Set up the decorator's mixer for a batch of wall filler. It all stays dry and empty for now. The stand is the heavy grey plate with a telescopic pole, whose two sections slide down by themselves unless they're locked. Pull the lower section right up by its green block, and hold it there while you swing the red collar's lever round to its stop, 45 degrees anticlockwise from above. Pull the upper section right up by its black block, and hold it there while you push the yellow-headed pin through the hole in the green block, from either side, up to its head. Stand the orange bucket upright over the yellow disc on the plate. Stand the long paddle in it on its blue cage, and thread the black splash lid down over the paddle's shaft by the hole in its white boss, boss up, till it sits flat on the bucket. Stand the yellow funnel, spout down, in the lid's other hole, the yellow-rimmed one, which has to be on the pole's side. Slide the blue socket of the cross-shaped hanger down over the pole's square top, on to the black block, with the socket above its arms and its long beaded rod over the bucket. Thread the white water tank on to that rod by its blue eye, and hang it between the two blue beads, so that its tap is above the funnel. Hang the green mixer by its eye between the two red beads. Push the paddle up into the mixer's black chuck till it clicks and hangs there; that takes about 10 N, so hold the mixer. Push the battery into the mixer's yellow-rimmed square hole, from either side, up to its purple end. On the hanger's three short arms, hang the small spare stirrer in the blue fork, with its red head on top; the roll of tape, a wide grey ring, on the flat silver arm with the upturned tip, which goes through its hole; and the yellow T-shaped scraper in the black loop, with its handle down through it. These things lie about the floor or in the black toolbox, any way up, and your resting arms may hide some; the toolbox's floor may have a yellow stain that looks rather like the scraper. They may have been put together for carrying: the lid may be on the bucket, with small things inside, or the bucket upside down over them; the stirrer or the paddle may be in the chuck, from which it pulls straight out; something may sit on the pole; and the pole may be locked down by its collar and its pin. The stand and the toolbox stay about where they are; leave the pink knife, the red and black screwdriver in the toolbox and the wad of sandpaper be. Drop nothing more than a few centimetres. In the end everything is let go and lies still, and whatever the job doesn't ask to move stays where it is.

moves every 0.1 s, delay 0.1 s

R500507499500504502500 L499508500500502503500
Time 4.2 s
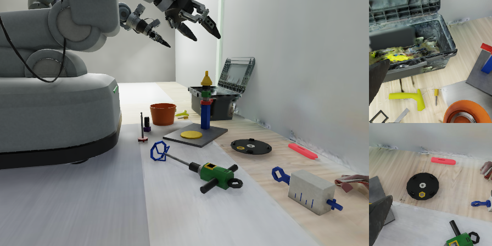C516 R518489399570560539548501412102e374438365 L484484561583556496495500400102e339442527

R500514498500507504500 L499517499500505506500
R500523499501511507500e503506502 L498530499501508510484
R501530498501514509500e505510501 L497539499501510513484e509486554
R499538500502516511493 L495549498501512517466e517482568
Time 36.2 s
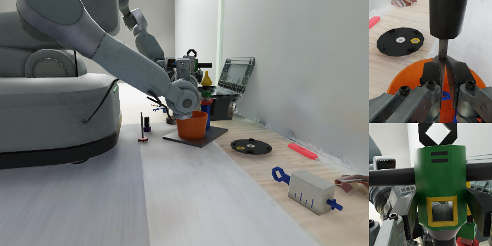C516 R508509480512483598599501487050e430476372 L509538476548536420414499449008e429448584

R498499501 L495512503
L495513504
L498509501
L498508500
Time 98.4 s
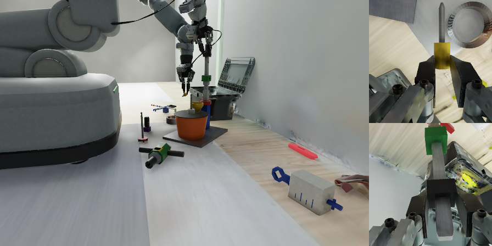C516 R525497507527586543417499555028e522402391 L503543540499598482406505533015e445412594

R500496501 L501481478497475500490
R500496501 L501481479497475500490
R500496501 L501482479497475500490
R500496501 L502482479497475500490
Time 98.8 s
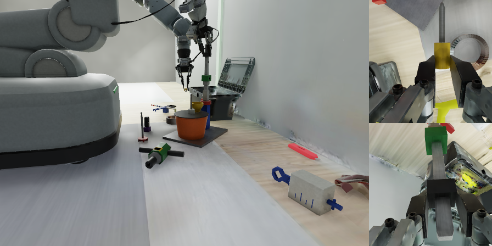C516 R525497507527586543417499555028e522402391 L503536533506598479400505494015e439413596

R500496501e501492502 L503483480497477500490
R500496501e501491503 L503485482498479500490
R501496501 L504485482498478500490
R500496501 L505484480497476500490
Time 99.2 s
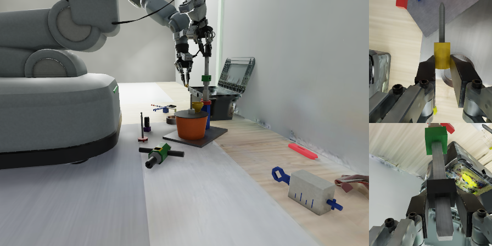C516 R525497507527586543417499555028e522400392 L504530526512597479409503459015e437413596

R500496501 L506483486500475501490e536457492
R500496501 L506484486500474501490e526474492
R500496501 L507485485499478500490
R500496501 L506488485499482500490
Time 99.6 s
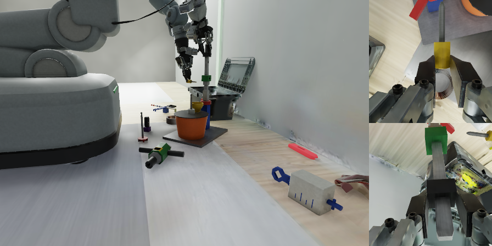C516 R525497507527586543417499555028e522400392 L506524520518597483430500428015e448402594

R500496501 L506491486499486500490
R500496501 L504492487498491499490e513492495
R500496501 L503495492498496499490e510489496
R500496501 L502498499
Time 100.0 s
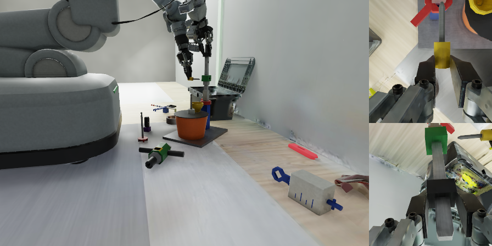C516 R525497507527586543417499555028e522400392 L508521516521597485445499416015e450402593

R500496501
R500496501
R500496501 L501499499
R500496501 L501499499
R500496501
R500496501
R500496501
R500496501 L501499499498500502490
R500496501 L501499499495500503490
R500496501 L504499500491499505490
